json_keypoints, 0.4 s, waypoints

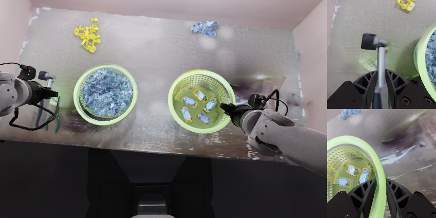R 362 -270 101, 48 6 -88, -37 -89 -26, 15. L 428 371 94, 34 -2 -94, -6 -100 0, 21. Camera 150 1 869, 27 -5 -96, -1 -100 4
{"right": {"points": [304.6, -276.6, 205.9, 368.5, -254.5, 105.3, 355.5, -285.5, 96.2]}, "left": {"points": [387.5, 373.1, 206.7, 427.0, 349.9, 93.9, 429.5, 391.3, 93.9]}}

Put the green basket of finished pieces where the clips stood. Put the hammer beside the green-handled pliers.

{"right": {"points": [288.4, -285.0, 204.2, 349.4, -268.6, 101.7, 342.2, -286.5, 96.5]}, "left": {"points": [389.9, 395.4, 194.0, 430.2, 383.5, 81.2, 431.3, 403.5, 81.2]}}
